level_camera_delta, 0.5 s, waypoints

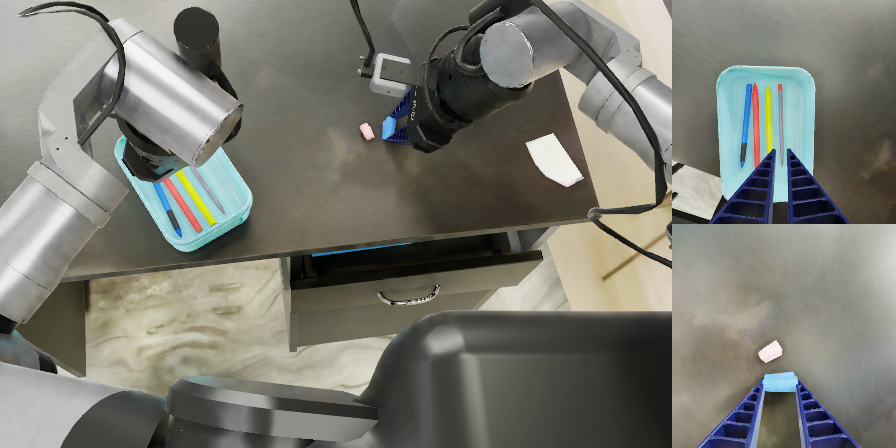R 131 840 481, -49 86 12, 13 -7 99, 32. L -130 759 389, -9 94 32, 81 -12 58, 13. Camera 1160, 6 93 37, 100 -6 0

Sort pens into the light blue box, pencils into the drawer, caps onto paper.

R500501500500500500468 L500500500500500500501
